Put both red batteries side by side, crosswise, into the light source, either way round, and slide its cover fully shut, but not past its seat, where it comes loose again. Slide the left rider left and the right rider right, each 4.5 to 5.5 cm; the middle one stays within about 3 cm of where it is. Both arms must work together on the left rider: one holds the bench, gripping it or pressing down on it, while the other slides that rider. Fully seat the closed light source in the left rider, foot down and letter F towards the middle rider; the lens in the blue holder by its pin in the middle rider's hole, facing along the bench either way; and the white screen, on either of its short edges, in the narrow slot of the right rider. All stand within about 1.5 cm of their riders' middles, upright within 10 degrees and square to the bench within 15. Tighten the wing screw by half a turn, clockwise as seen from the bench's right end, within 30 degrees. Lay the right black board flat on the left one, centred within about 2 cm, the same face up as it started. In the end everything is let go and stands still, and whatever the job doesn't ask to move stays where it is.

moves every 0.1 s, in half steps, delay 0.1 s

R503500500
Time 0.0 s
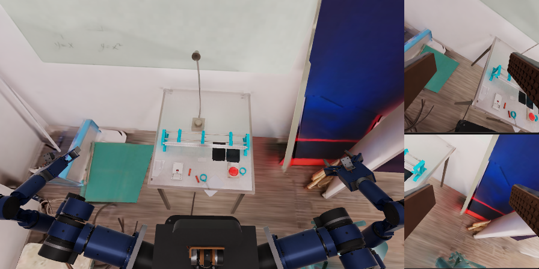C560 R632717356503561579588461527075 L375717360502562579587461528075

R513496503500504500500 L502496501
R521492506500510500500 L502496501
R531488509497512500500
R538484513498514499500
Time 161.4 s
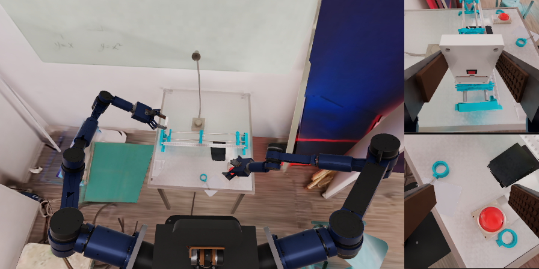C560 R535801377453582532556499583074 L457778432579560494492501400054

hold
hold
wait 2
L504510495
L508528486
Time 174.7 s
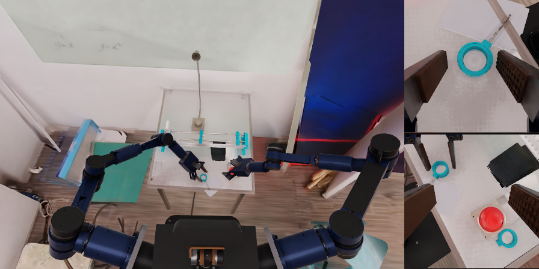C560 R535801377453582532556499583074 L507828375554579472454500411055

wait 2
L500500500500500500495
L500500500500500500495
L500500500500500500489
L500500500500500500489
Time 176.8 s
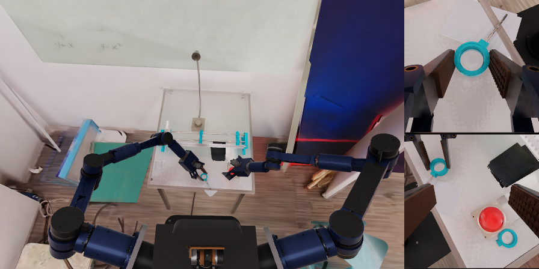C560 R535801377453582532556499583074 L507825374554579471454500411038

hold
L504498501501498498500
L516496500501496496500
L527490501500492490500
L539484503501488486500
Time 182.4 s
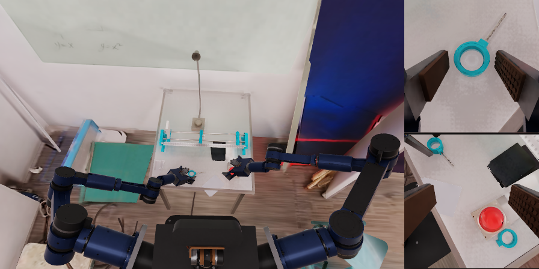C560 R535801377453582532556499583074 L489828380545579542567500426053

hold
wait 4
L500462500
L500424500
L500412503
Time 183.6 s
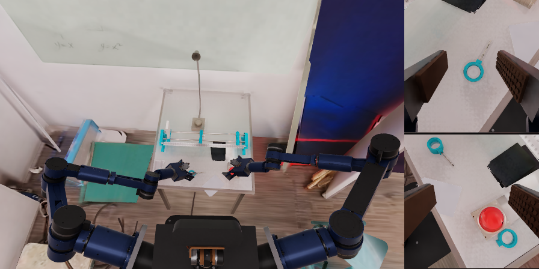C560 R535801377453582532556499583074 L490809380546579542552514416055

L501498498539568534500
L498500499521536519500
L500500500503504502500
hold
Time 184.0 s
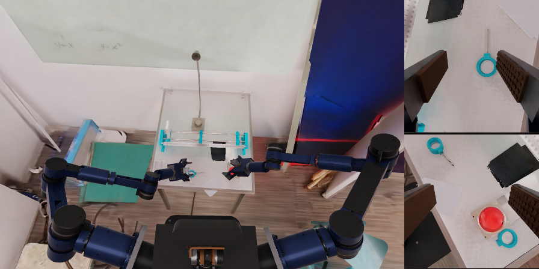C560 R535801377453582532556499583074 L490809380546578542514540409055

hold
L499502502497498500500
L494508501491492498500
L492514501487484494500
L486524502479476494500
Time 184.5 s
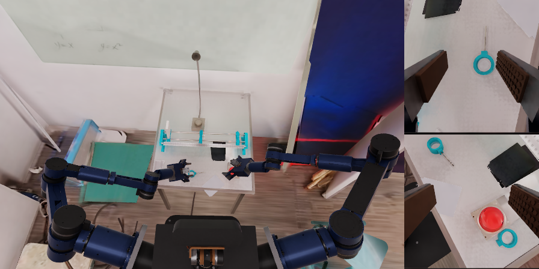C560 R535801377453582532556499583074 L489811379545580540519536409055

L483530499472470493500
L481532498466462491500
L481534498463454488500
L480534497462450487500
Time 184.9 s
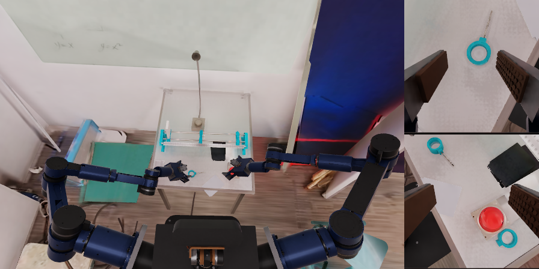C560 R535801377453582532556499583074 L484818379540585533545513412055

L479534494457444486500
L482530493454438487500
L488528493452434487500
L492522494450432486500
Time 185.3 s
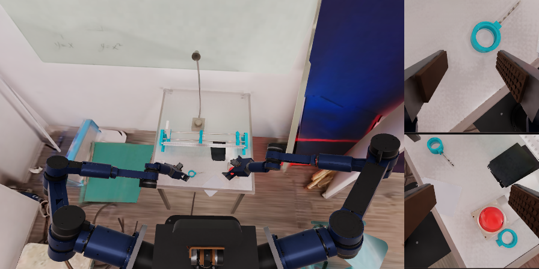C560 R535801377453582532556499583074 L480825377537590521579480442055

L495518491450430486500
L499514492452426487500
L505506497452426487500
L508502496449426487500
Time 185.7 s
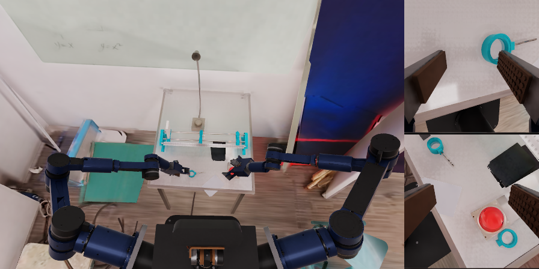C560 R535801377453582532556499583074 L479827379540591511592460498058

L500500500500500500500
L500500500500500500500
L500502497483474496500
L500498503496494499500
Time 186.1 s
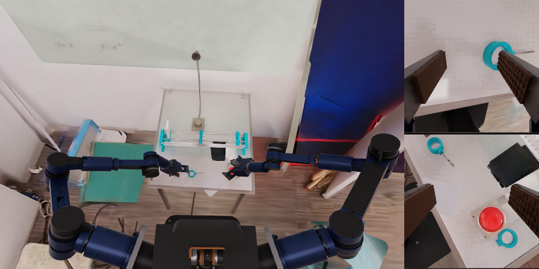C560 R535801377453582532556499583074 L478827379540591509590459513057

hold
hold
hold
L500470500
L500440500
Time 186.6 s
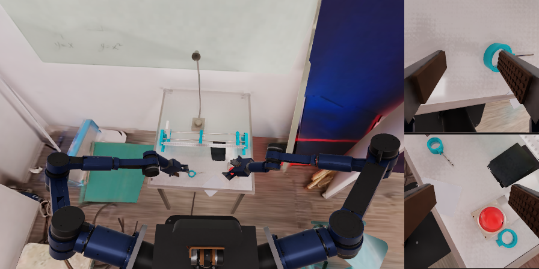C560 R535801377453582532556499583074 L478827379540591508590459515057

L499458504
L500488503
hold
hold
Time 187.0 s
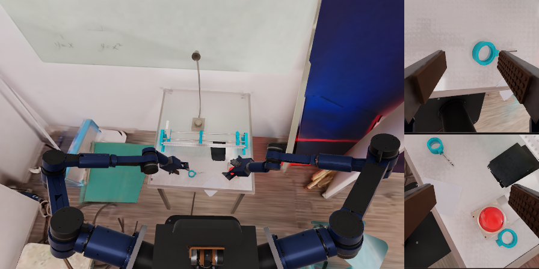C560 R535801377453582532556499583074 L479819379541591509590459514057

L501502498498496499500
L503506493490488497500
L506510487479478494500
L508512486472468490500
L510512485466460488500
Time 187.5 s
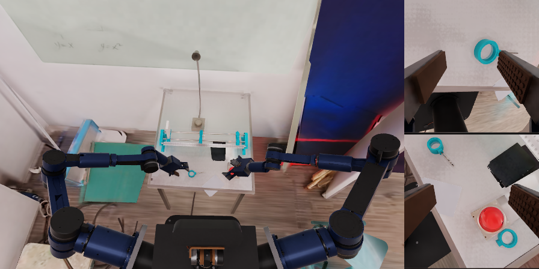C560 R535801377453582532556499583074 L479821378543590504586458530057

L515510484462452487500
L520506488457448486500
L522502495456446485500
L524500502456444485500
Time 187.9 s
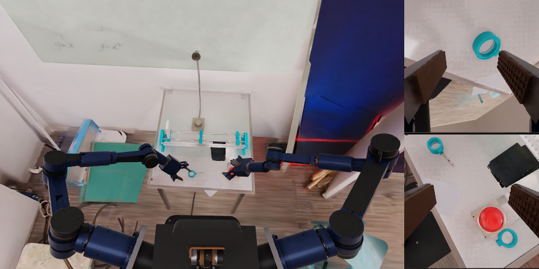C560 R535801377453582532556499583074 L483823375553585495563466570057

L525496507457446486500
L524494514460448486500
L519494518466454488500
L513494518472464490500
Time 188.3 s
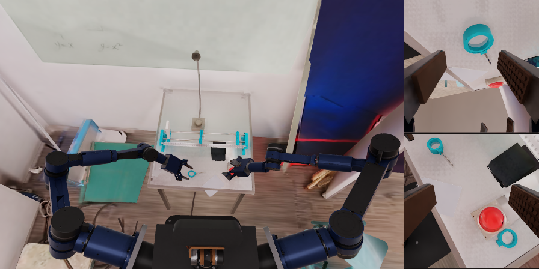C560 R535801377453582532556499583074 L488821377564576493526487596057

L510494516478472493500
L506498512487482497500
L502500504496494499500
hold
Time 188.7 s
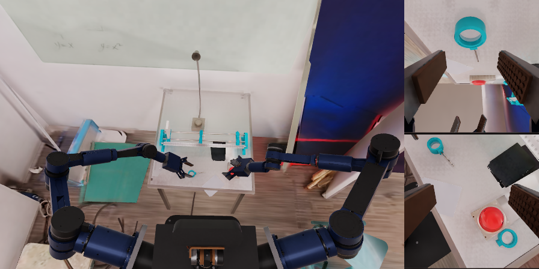C560 R535801377453582532556499583074 L490820379569572495508500600057

hold
hold
hold
L503516500
L504544498500498500500
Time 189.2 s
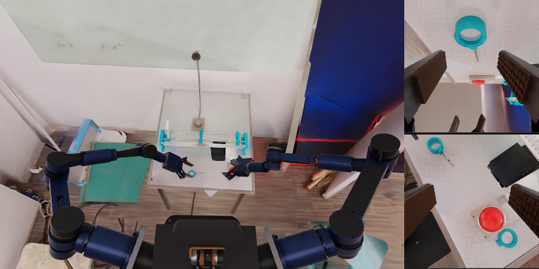C560 R535801377453582532556499583074 L490821380569572495507500600057

L505548494
L503526493
L500506497
hold
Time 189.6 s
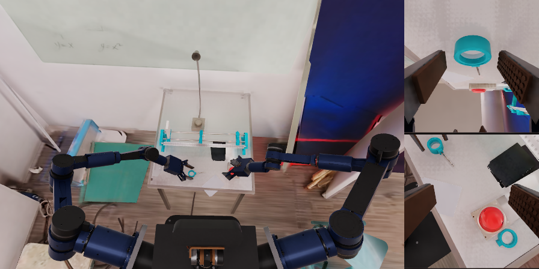C560 R535801377453582532556499583074 L491828379569572495506500600057

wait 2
L500500500500498500495
L500500500500498500495
L498500499500500500489
L500500500500500500489
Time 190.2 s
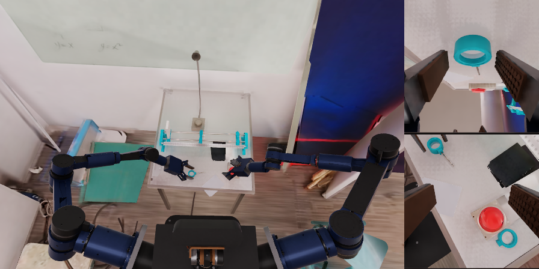C560 R535801377453582532556499583074 L491828379569572496506500600051

L500500500500500500489
L500498500500500500489
L500500500500500500489
L500500500500500500489
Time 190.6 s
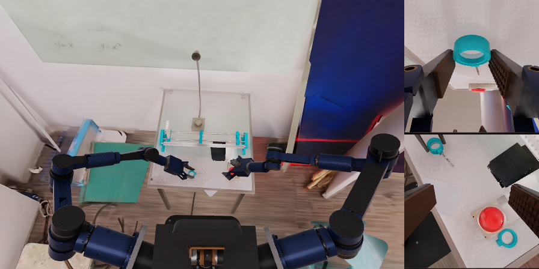C560 R535801377453582532556499583074 L491828379569572496506500600039

L500500500500500500495
L500500500500500500495
L500500500500500500495
L500500500500500500505
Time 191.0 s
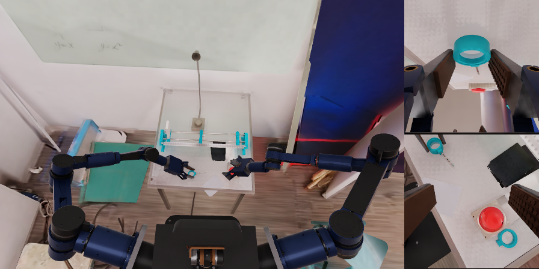C560 R535801377453582532556499583074 L491828379569572496506500600038

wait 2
L500462500
L500424500
L502410501
L500408503
L499410504
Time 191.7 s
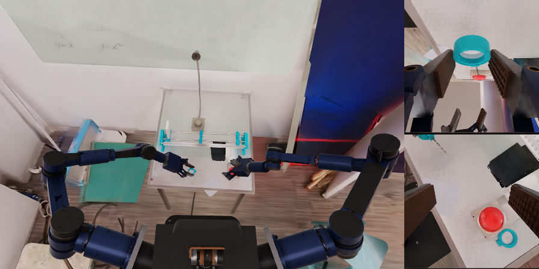C560 R535801377453582532556499583074 L492814378569572495506501600038

L499410504
L500410503
L500410503
L499408504
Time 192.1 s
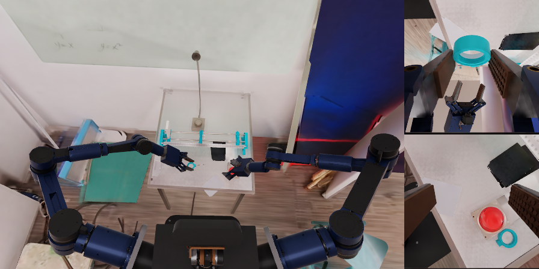C560 R535801377453582532556499583074 L491794378569572495506501600038

L499410504
L502448504534532496500
L502488504566566494500
L498500499569572497500
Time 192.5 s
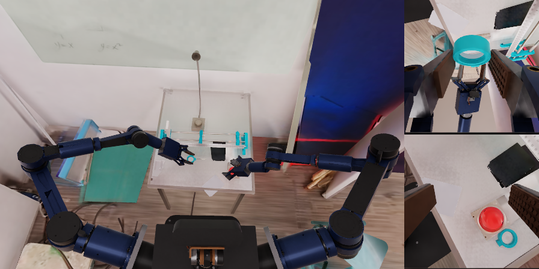C560 R535801377453582532556499583074 L492779379570572496524482595038

L500500500569572497500
L502500501571572495500
L500500500568570495500
L498500499568572495500
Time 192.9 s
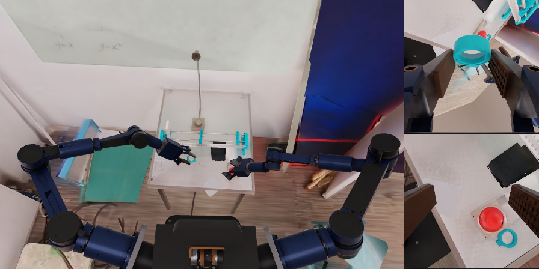C560 R535801377453582532556499583074 L491780379569572496565439545038

L500500500569572497500
L500500500569572497500
L500500500568572495500
L500500503569572494500
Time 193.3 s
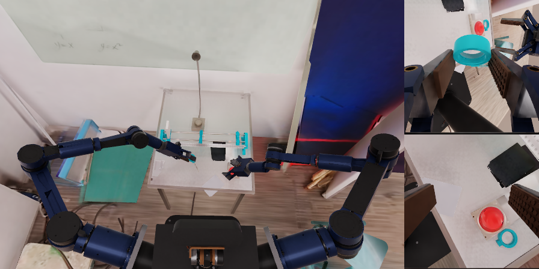C560 R535801377453582532556499583074 L491780380569572496567434467038

L500500500571572495500
L500500500569572497500
L500500500569572497500
L499498502538538497500
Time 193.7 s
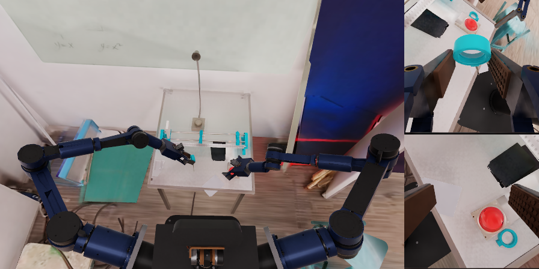C560 R535801377453582532556499583074 L491780380569572496528469409038

L500500500506506499500
hold
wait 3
L501500506
L504502524504502498500
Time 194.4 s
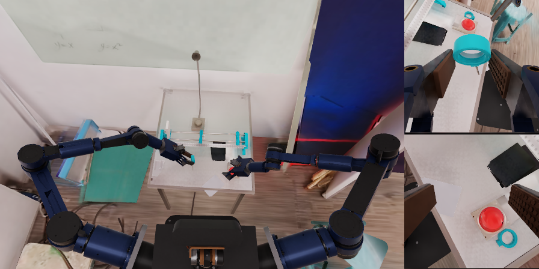C560 R535801377453582532556499583074 L491780380569572496518478404038

L508506545508506499500
L513508564511508499500
L516506579515508497500
L519506585517510498500
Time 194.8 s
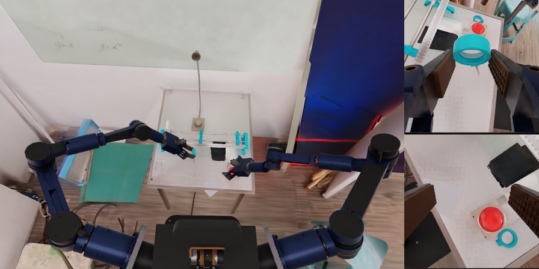C560 R535801377453582532556499583074 L493781391570572499513485402038

L520504593518510497500
L524502591519510495500
L524500586519510495500
L526496580519512495500
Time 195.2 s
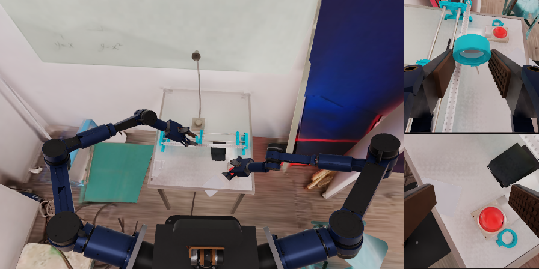C560 R535801377453582532556499583074 L497782411572570503505499400038

L525494571519510495500
L523494562518508497500
L518494548515508497500
L515494535511506496500
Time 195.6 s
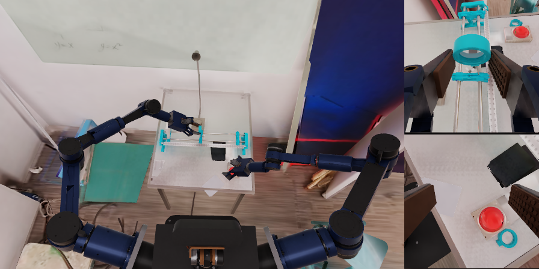C560 R535801377453582532556499583074 L501781425574567507497514401038

L509496520507502498500
L503498505
L500500500
hold
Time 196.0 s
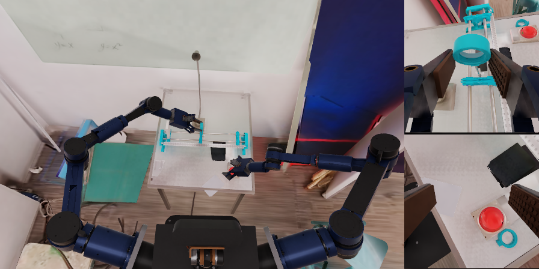C560 R535801377453582532556499583074 L503780428575566509496518402038

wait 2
L500510503499500502500
L497526507496500505500
L496530505495502506500
L499516502
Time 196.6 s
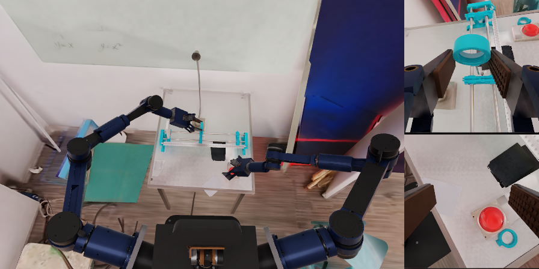C560 R535801377453582532556499583074 L503782430574567508495517402038

hold
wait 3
L500502500
L500504497
L500502497
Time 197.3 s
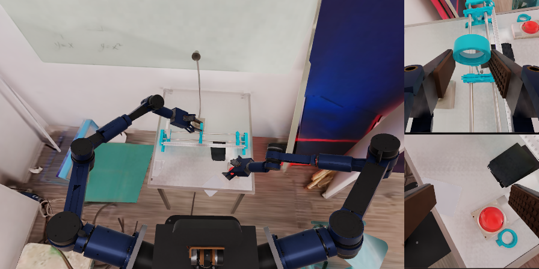C560 R535801377453582532556499583074 L503784430573568507494516401038

L500504497
L500504497
L498504496
L500504497
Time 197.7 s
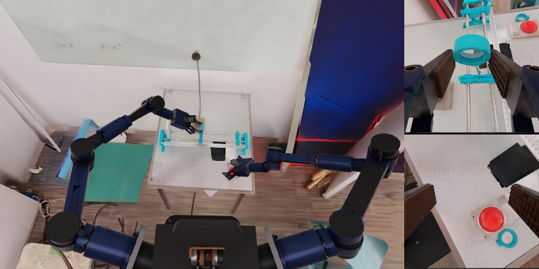C560 R535801377453582532556499583074 L503784429573568506494516402038

L498504499
hold
hold
hold
